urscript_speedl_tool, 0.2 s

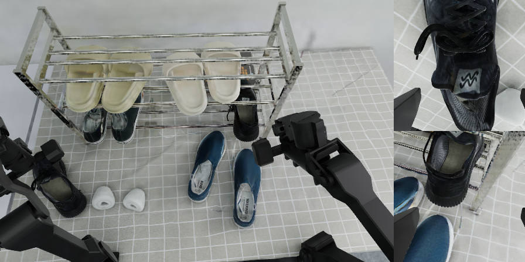R 219 642 324, -16 70 70, 95 -8 30, 86. L -447 736 233, 11 99 -12, 77 -1 64, 86. Camera 864, 0 88 47, 100 0 0

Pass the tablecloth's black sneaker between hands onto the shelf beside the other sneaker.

speedl(in_tool([0.000, 0.000, 0.000, 0.00, 0.00, 0.00]), a=5) # right
rq_move(0) # right
speedl(in_tool([0.005, -0.001, 0.152, -0.05, 0.00, -0.15]), a=5) # left
rq_move(0) # left
